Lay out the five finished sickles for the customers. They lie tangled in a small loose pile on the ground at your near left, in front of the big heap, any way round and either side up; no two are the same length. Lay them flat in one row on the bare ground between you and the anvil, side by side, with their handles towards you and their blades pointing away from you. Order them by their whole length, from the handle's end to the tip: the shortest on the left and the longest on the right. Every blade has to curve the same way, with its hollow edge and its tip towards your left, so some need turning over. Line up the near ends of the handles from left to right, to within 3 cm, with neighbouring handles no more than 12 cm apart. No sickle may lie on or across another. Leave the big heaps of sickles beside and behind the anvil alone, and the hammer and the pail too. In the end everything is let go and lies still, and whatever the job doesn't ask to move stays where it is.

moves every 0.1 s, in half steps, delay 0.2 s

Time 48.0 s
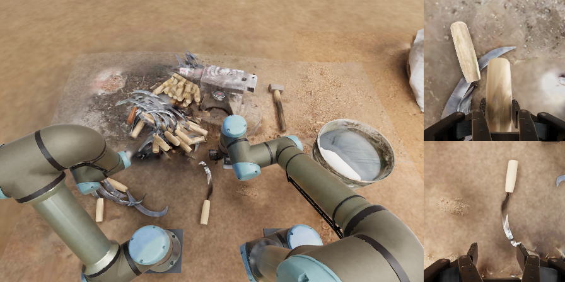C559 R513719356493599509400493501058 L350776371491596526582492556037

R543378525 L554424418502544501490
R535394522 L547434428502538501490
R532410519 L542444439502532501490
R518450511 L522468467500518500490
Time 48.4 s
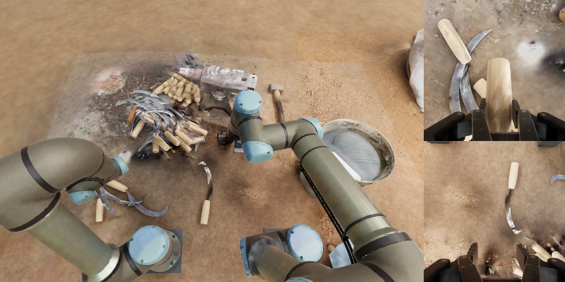C559 R520697361493599509400493501058 L360762356499596528594492532037

R509478505 L508484486500508500490
hold
hold
hold
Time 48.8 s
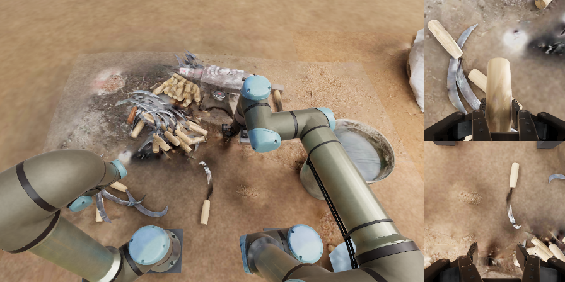C559 R523688362493599509400493501058 L364757350502596528597492522037

hold
L503500505500502500490
L518504511500510500490
L538508521498524501490
L563514528495538503490
L584520532493550504490
L602524535492562506490
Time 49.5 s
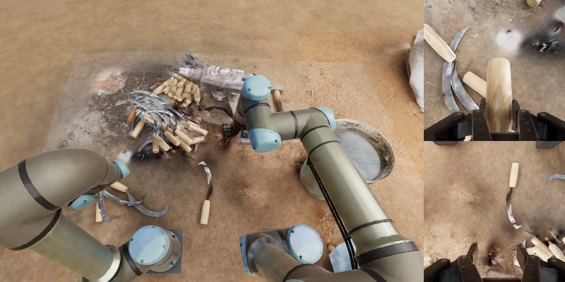C559 R523688362493599509400493501058 L368757353504596527599493513037

L617526533492572506490
L631528529492580508490
L644532520490588507490
L651532511490596507490
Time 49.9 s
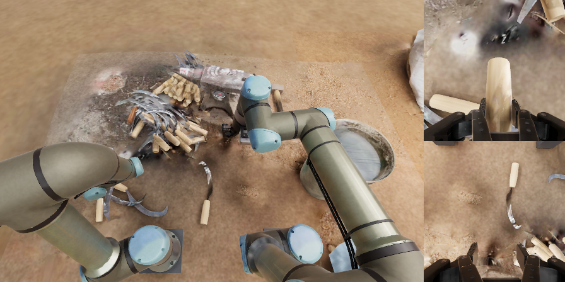C559 R523688362493599509400493501058 L387761359510598519596496473037

L654532500490602506490
L654532485490606506490
L651532472490610506490
L644530460490612506490
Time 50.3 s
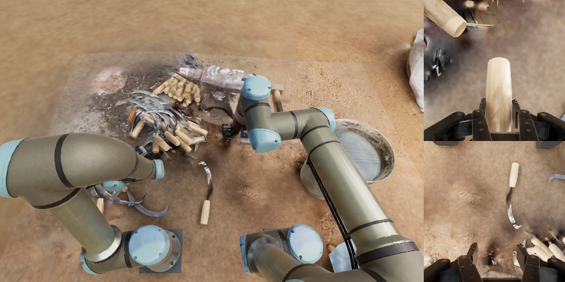C559 R523688362493599509400493501058 L415767361513599506563496422037

L638528448488614505490
L626526438489614503490
L611524432489612503490
L595522427489610503490
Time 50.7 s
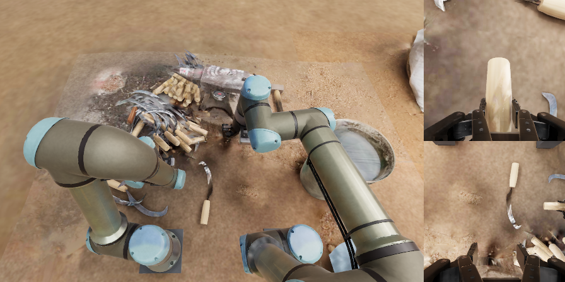C559 R523688362493599509400493501058 L442772354509599491496491400037

L584518424489606503490
L569516424487602503490
L556514428487594503490
L543512435487588503490
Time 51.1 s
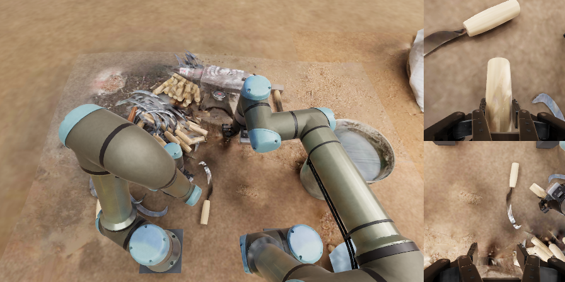C559 R523688362493599509400493501058 L459776340497598482433484427037

L533508441489580501490
L525506447489570501490
L517506455491560502490
L512504466491548502490
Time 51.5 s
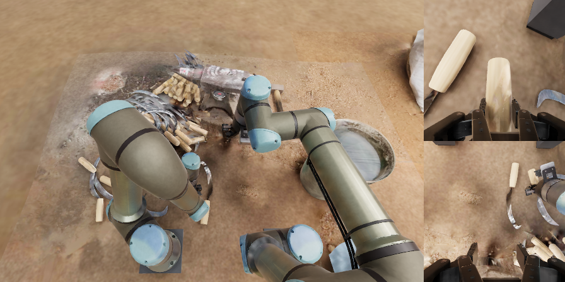C559 R523688362493599509400493501058 L467778329485597479405480475037

L507504475493536502490
L504502487496520501490
L500502494498508501490
hold
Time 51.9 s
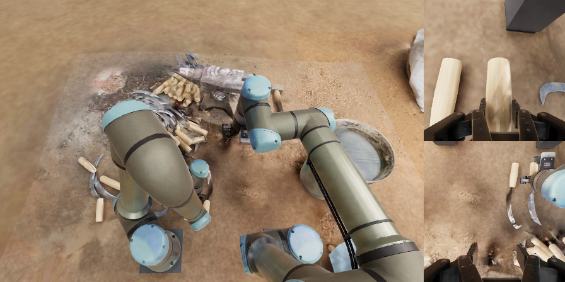C559 R523688362493599509400493501058 L470778323478595480402478504037

hold
hold
hold
L500510500501502498490
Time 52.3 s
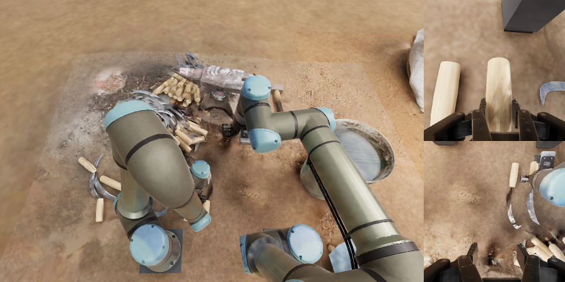C559 R523688362493599509400493501058 L470778322477595479403478506037

L502520501501502496490
L501528498
L501530498499500496490
L499530498499500496490
L499530498500502494490
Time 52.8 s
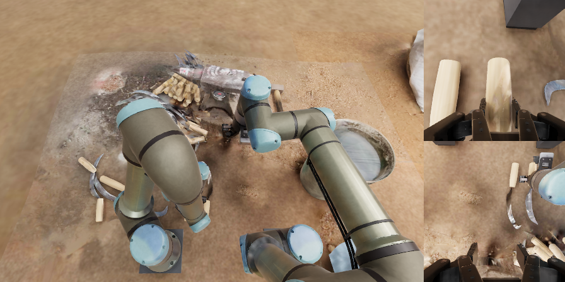C559 R523688362493599509400493501058 L470782323479596480402480507037

L499528498
L499528498499502496490
L498518499
L500508500
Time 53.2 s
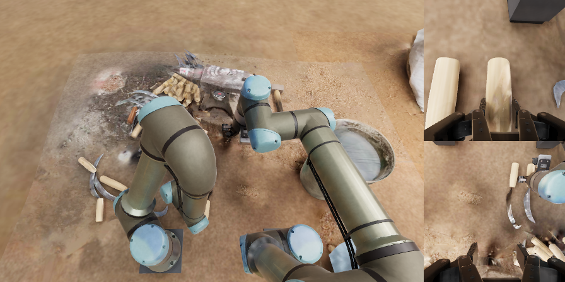C559 R523688362493599509400493501058 L470788322482596480402483508037

L500500500500500500517
L500500500500500500517
L500500500500500500517
L500500500500500500511
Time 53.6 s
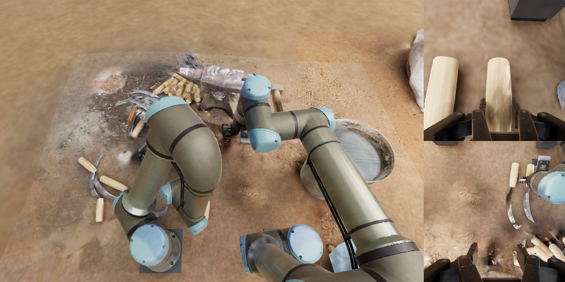C559 R523688362493599509400493501058 L470789322483596480402484508040

hold
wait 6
L500472500
L500446500
L502418501501492498505
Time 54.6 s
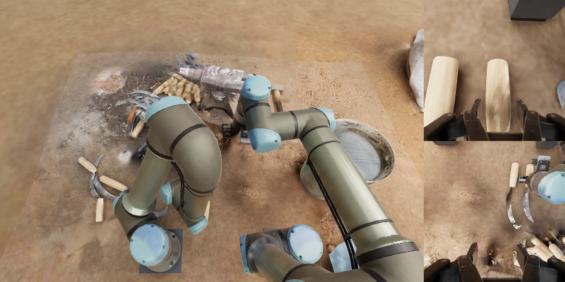C559 R523688362493599509400493501058 L470789322483596480402484508053

L501412498500484500505
L501392498500470500500
L502380501502462501500
L504372501502456499500
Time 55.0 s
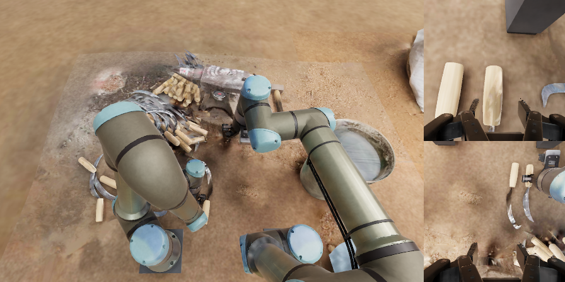C559 R523688362493599509400493501058 L470772322484596478401483500058

L502372501501456498500
L502372501501454498500
L502372501501454498500
L502374501500456500500
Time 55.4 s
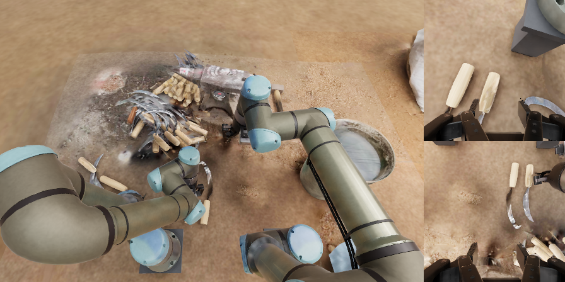C559 R523688362493599509400493501058 L470748322491596475405484472058

L500374500500456500500
L500390500500462500500
L500406500501466498500
L502448501500482500500
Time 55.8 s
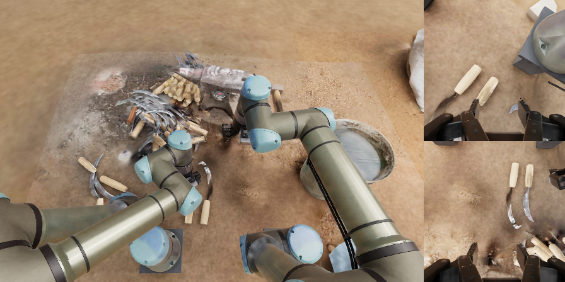C559 R523688362493599509400493501058 L470725322498597474417484446058

L502478501500492500500
hold
hold
hold
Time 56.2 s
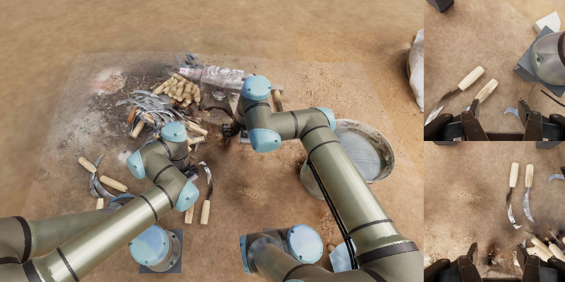C559 R523688362493599509400493501058 L470719322500596474422484440058

L499500504500498500500
L501500513502490501500
L501500527502478501500
L500500544504466501500
L498502560504456501500
L494504573505446504500
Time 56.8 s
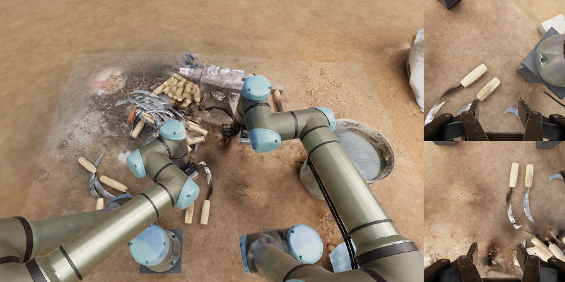C559 R523688362493599509400493501058 L470719325502597475427484433058

L486508587505436504500
L475510601505428504500
L462514614504420501500
L445520622504412501500
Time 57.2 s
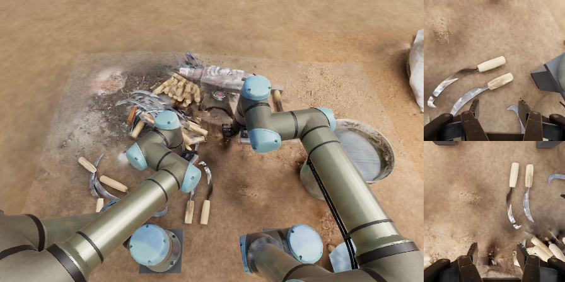C559 R523688362493599509400493501058 L469720339509598480455486412058

L427526627504408501500
L407532630504404501500
L384538629504400501500
L361546623504396501500
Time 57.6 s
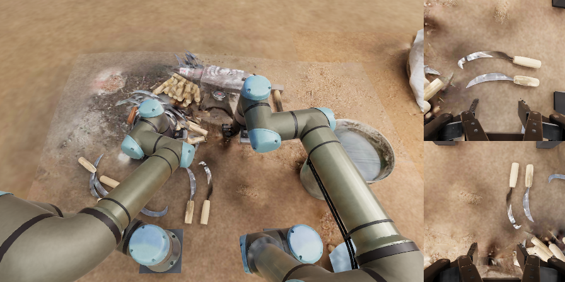C559 R523688362493599509400493501058 L458724362517598490510488401058

L341552613502394499500
L322560599503394497500
L306566582504394495500
L296570561505396495500
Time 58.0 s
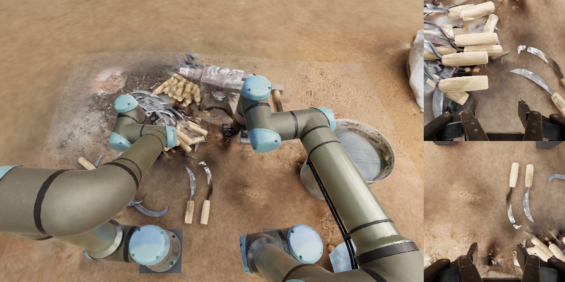C559 R523688362493599509400493501058 L432732384519598505569490428058

L289572540506398493500
L285576516506402493500
L287578496505404491500
L297578476507410491500
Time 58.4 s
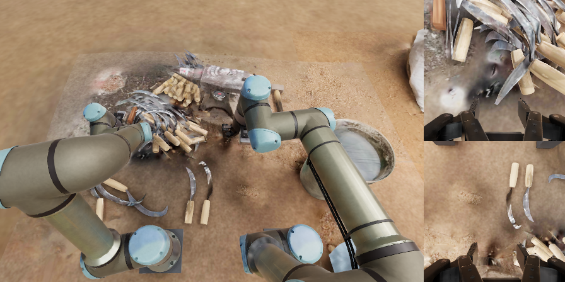C559 R523688362493599509400493501058 L395745395514597520598489486058

L309576463507416491500
L325572448508424494500
L344566441506430493500
L364560437506438493500
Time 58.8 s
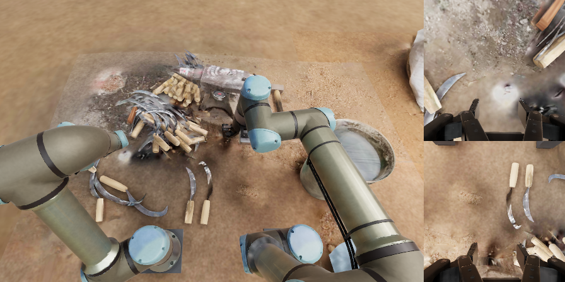C559 R523688362493599509400493501058 L357759391505595530590483541058

L386554441506448493500
L411544448505458495500
L437532459505470497500
L461520475502482499500
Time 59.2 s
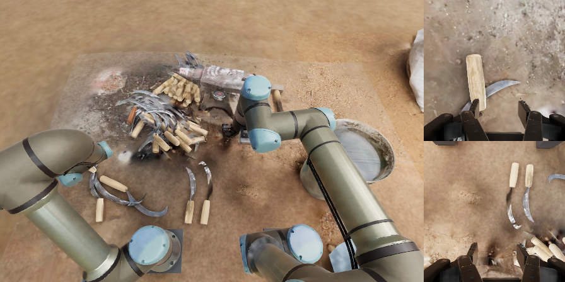C559 R523688362493599509400493501058 L333770380496594534568478570058

L484508489500492500500
L497502497
hold
hold
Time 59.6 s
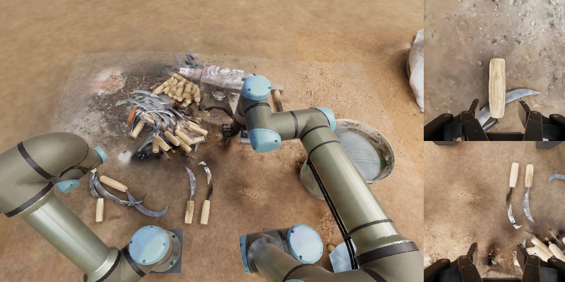C559 R523688362493599509400493501058 L327773376493594534559476577058

hold
L501510504
L499522510
L498532514
L497524510
L498524508500502500500
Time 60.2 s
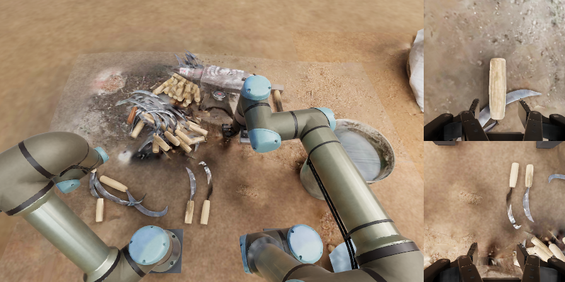C559 R523688362493599509400493501058 L326775377493594534559476577058

L497526510
L499532512
L499522510
L499522510
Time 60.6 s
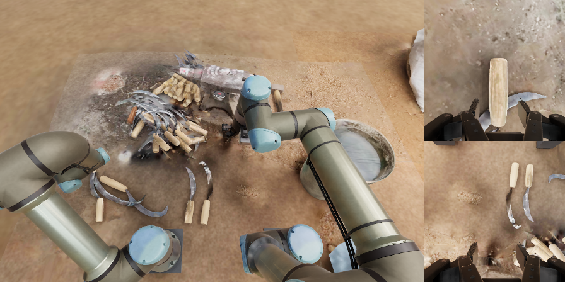C559 R523688362493599509400493501058 L326780378493594534560476577058

L499526510
L499532512
L499530510
L499528510
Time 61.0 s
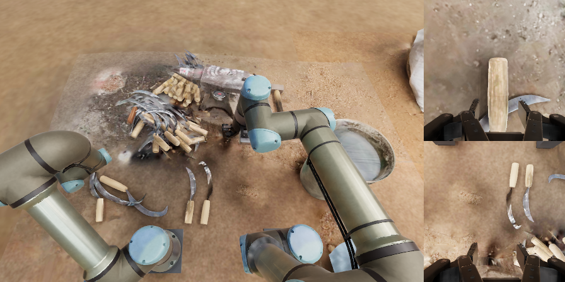C559 R523688362493599509400493501058 L326784380493594534560476577058

L499530510
L500520508
L499510504
L500500500501500498460
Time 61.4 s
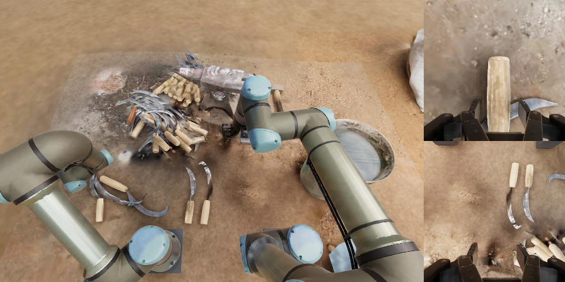C559 R523688362493599509400493501058 L325789382493594534560476577058

L500500500501500498460
L500502500501500498460
L500500500500500500460
L500500500500500500466
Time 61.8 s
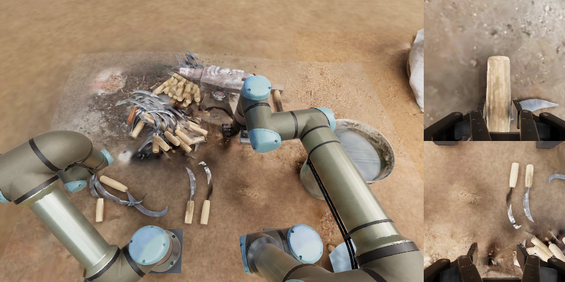C559 R523688362493599509400493501058 L325790382494594535560476576034

L500500500500500500466
L500500500500500500466
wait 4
L500488500
L500474500
L498464501
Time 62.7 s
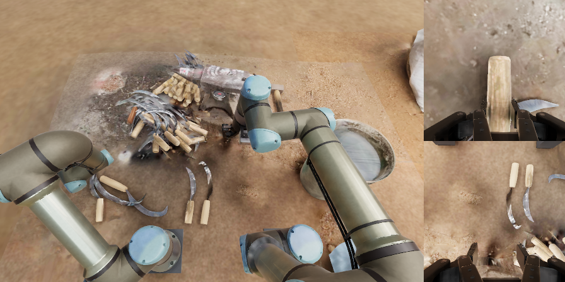C559 R523688362493599509400493501058 L325790382494594534560476577034

L496462501
L486474504
L477482508
L479492509
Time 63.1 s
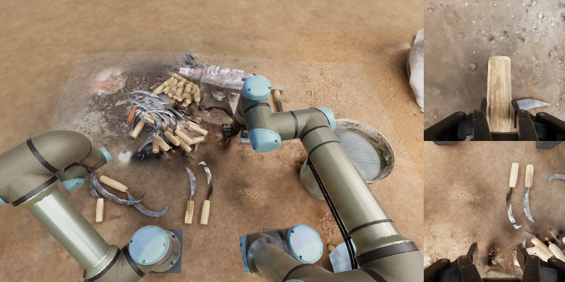C559 R523688362493599509400493501058 L325784382494594534560476577034

L481498507
L479502509499500498490
L479502509
L479502509
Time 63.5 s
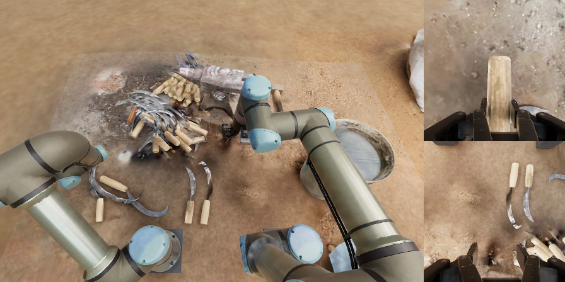C559 R523688362493599509400493501058 L321782384494594534560476577034

L476502510
L479502509
L479502507
L477502508
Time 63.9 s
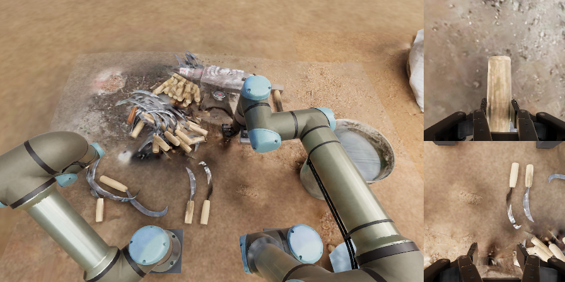C559 R523688362493599509400493501058 L317782386495594534559476577034

L479502509
L479502509
L477502508499500498490
L479502507
